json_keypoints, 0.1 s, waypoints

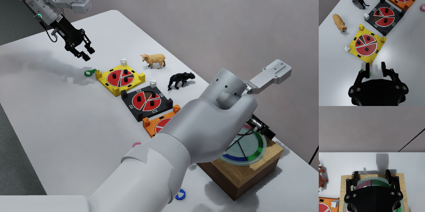R 719 -218 106, 64 3 -77, 4 -100 0, 69. L 502 289 121, 41 -45 -80, -77 -63 -4, 29. Camera 203 -529 717, 41 58 -70, 82 -57 0
{"right": {"points": [641.8, -222.0, 197.7, 716.9, -174.0, 105.9, 720.9, -262.7, 105.7]}, "left": {"points": [452.7, 342.2, 216.4, 482.8, 273.2, 119.8, 520.8, 304.4, 121.8]}}

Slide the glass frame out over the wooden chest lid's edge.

{"right": {"points": [631.9, -222.5, 192.6, 706.9, -173.7, 100.8, 711.1, -263.9, 100.7]}, "left": {"points": [452.7, 342.4, 216.3, 482.5, 273.0, 119.7, 521.1, 304.8, 121.8]}}
